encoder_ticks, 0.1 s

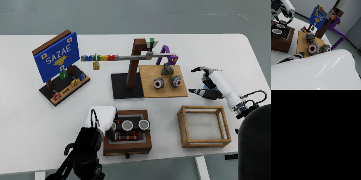R joints 29 -36 34 84 -88 -29 6, 472 -122 134, 24 96 -17, 87 -13 47, 56, tips -45 113 187, -44 185 202, -49 123 148, -68 130 137, -88 137 128. L joints 1 12 -70 -122 125 -40 35, 342 137 65, 5 -60 -80, 100 -3 8, 39, tips 36 108 189, 38 182 200, 43 125 148, 65 130 140, 85 134 133. Camera 21 201 850, 50 -15 -86, -7 -99 13
2378,1640,2438,3005,1045,1714,2118,56,-45,113,187,-44,185,202,-49,123,148,-68,130,137,-88,137,128,2060,2181,1257,656,3467,1596,2442,39,36,108,189,38,182,200,43,125,148,65,130,140,85,134,133

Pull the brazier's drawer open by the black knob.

2378,1640,2438,3005,1045,1714,2118,59,-45,113,187,-44,185,202,-49,123,148,-68,130,137,-88,137,128,2054,2163,1204,615,3450,1525,2450,45,36,108,189,39,182,200,43,125,148,65,130,140,85,134,133
